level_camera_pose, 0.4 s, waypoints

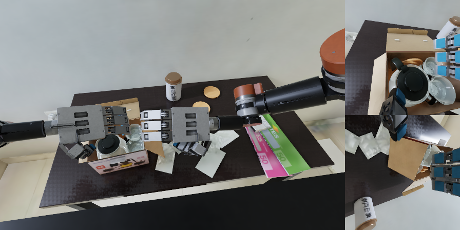R -22 516 298, -31 84 46, 82 47 -31, 81, tips -100 -50 144, -125 -148 145, -97 -164 142, -71 -183 139. L -256 521 298, -31 87 39, 70 -8 71, 93, tips -102 50 143, -128 161 144, -100 177 142, -68 187 140. Base. Head -8 52. Camera 682, 0 79 61, 100 0 0
R494629325469584546582547469081t500500500i500500500m500500500r500500500 L436630325469587539570492571093t500500500i500500500m500500500r500500500 B500500500 E500500

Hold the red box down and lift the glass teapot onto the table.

R490638324469584545582547469082t500501500 L436637324470587539570493571096t500501500i500499500m500499500r500499500 B500500502 E501500
